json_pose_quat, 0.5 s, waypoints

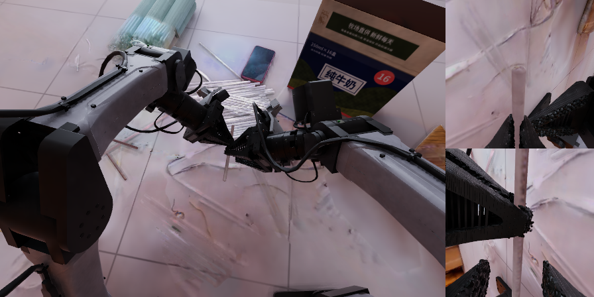R 313 -44 129, 15 79 -60, -12 -58 -80, 41. L 350 -32 120, -29 -74 -61, -10 -61 79, 6. Camera 119 -1 570, 43 -3 -90, -3 -100 2
{"right": {"position": [0.313, -0.044, 0.129], "rotation": [0.448, -0.889, 0.087, -0.042], "gripper": 0.041}, "left": {"position": [0.350, -0.032, 0.120], "rotation": [0.430, 0.890, -0.107, -0.110], "gripper": 0.006}}

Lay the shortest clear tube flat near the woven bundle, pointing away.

{"right": {"position": [0.311, -0.037, 0.127], "rotation": [0.459, -0.884, 0.086, -0.032], "gripper": 0.040}, "left": {"position": [0.355, -0.037, 0.123], "rotation": [0.453, 0.879, -0.106, -0.104], "gripper": 0.000}}
